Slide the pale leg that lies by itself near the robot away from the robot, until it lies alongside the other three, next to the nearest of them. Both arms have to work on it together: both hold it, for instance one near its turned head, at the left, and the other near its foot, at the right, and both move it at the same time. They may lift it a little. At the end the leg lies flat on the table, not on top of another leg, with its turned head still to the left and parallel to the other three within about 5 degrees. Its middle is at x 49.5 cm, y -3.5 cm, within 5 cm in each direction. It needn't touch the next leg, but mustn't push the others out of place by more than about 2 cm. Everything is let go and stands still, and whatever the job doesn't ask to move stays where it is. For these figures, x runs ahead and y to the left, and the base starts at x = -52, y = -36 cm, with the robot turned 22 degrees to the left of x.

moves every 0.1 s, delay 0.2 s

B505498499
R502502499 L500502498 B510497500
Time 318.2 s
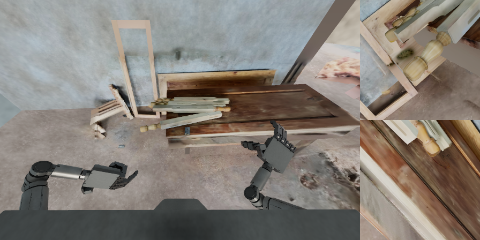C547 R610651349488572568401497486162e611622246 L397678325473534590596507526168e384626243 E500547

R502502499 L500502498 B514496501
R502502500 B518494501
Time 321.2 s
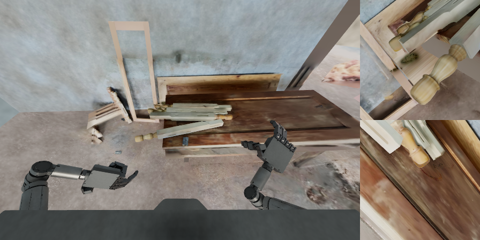C547 R610651349488572568401497486162e611622246 L397678325473534590596507526168e384626243 E500547

B519494503
B520494503
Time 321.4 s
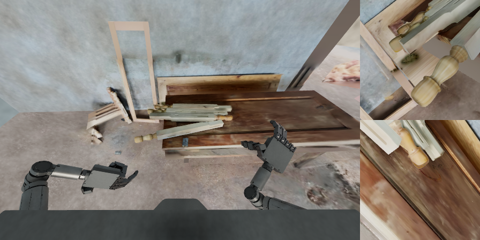C547 R610651349488572568401497486162e611622246 L397678325473534590596507526168e384626243 E500547

B520493503
B520493502
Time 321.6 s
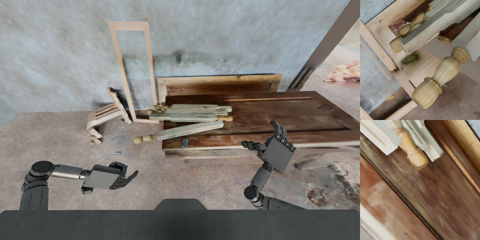C547 R610651349488572568401497486162e611622246 L397678325473534590596507526168e384626243 E500547

B520493502
B519494502
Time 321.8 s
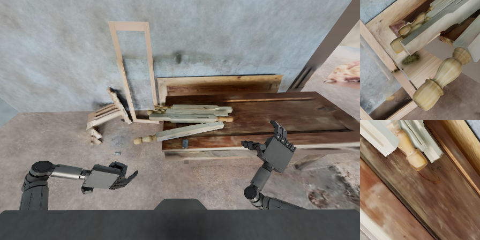C547 R610651349488572568401497486162e611622246 L397678325473534590596507526168e384626243 E500547

B519494502
B519494502
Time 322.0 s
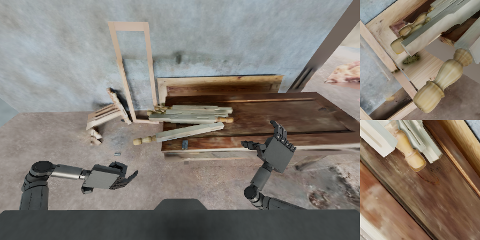C547 R610651349488572568401497486162e611622246 L397678325473534590596507526168e384626243 E500547

B519494503
B520493503
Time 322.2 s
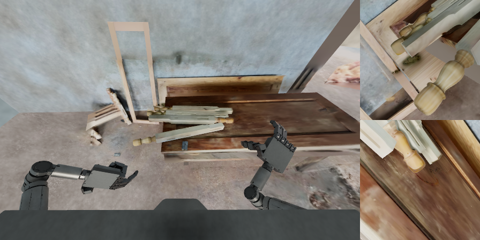C547 R610651349488572568401497486162e611622246 L397678325473534590596507526168e384626243 E500547

B520493502
B520493502
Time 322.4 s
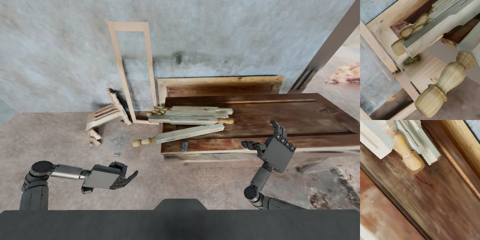C547 R610651349488572568401497486162e611622246 L397678325473534590596507526168e384626243 E500547

B520493502
B519494503
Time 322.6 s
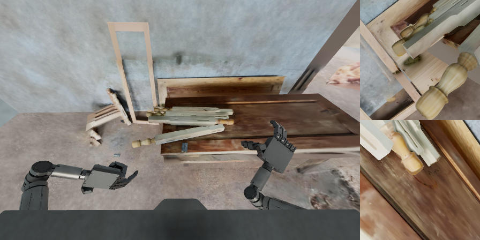C547 R610651349488572568401497486162e611622246 L397678325473534590596507526168e384626243 E500547

B519494503
B519494502
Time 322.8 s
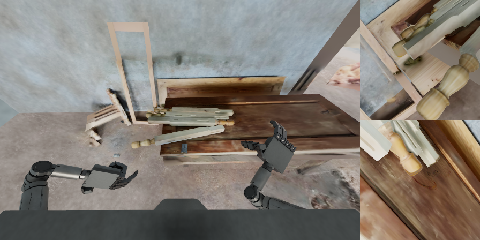C547 R610651349488572568401497486162e611622246 L397678325473534590596507526168e384626243 E500547

B519493502
B520493502
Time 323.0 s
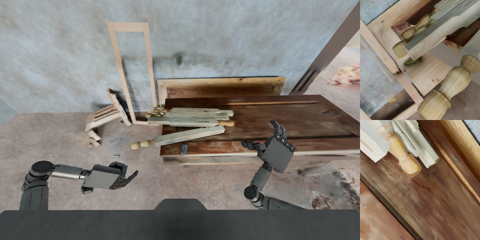C547 R610651349488572568401497486162e611622246 L397678325473534590596507526168e384626243 E500547

B520493502
B520494502
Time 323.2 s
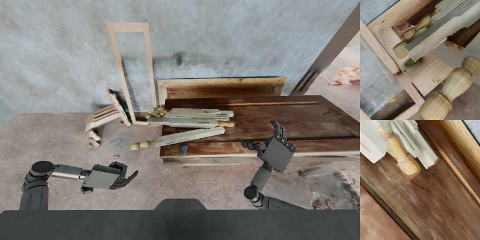C547 R610651349488572568401497486162e611622246 L397678325473534590596507526168e384626243 E500547

B520494503
B519494503
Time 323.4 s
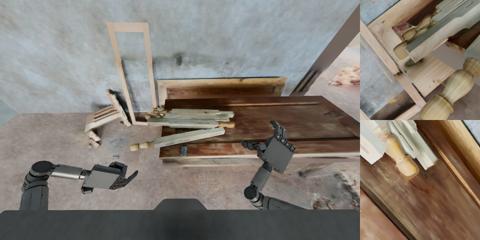C547 R610651349488572568401497486162e611622246 L397678325473534590596507526168e384626243 E500547

B519493503
B519493502
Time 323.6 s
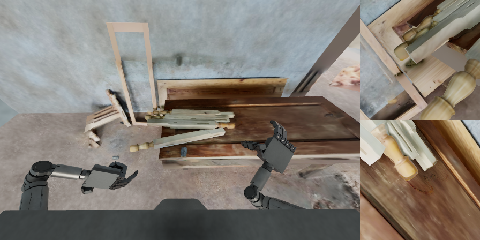C547 R610651349488572568401497486162e611622246 L397678325473534590596507526168e384626243 E500547

B519493502
B519494502
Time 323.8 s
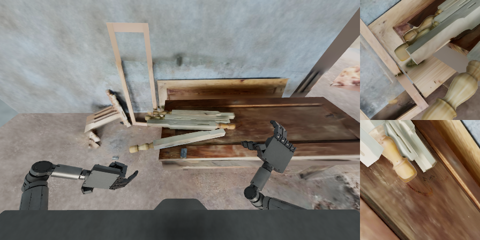C547 R610651349488572568401497486162e611622246 L397678325473534590596507526168e384626243 E500547

B520494502
B520494502
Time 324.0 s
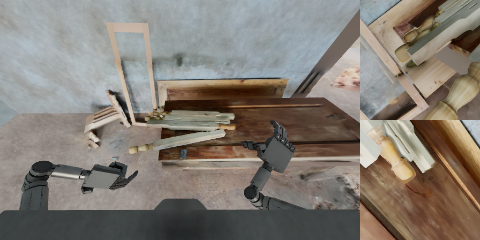C547 R610651349488572568401497486162e611622246 L397678325473534590596507526168e384626243 E500547

B520493503
B520493503
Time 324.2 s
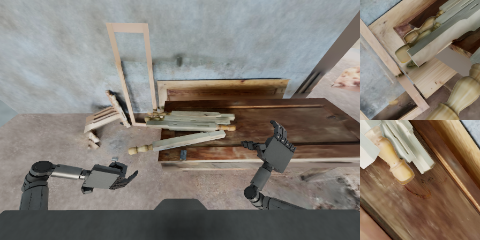C547 R610651349488572568401497486162e611622246 L397678325473534590596507526168e384626243 E500547

B519493502
B519493502
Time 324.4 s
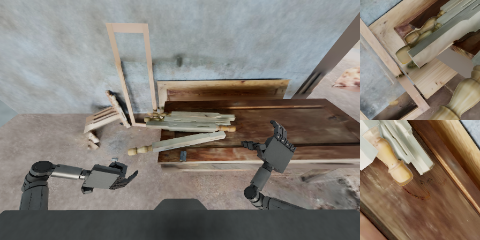C547 R610651349488572568401497486162e611622246 L397678325473534590596507526168e384626243 E500547

B519494502
B519494503
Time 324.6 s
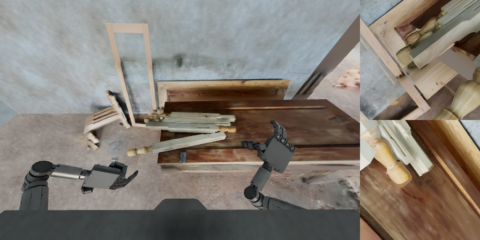C547 R610651349488572568401497486162e611622246 L397678325473534590596507526168e384626243 E500547

B520494503
B520494503
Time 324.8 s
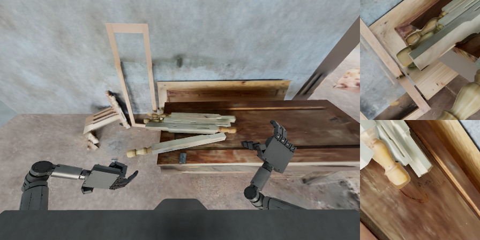C547 R610651349488572568401497486162e611622246 L397678325473534590596507526168e384626243 E500547

B520493502
B520493502
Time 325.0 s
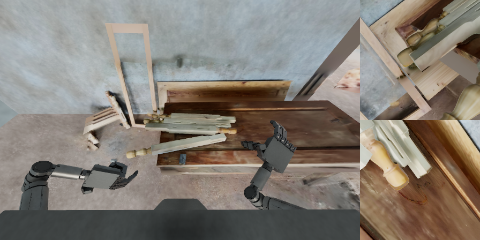C547 R610651349488572568401497486162e611622246 L397678325473534590596507526168e384626243 E500547

B519493502
B519493502
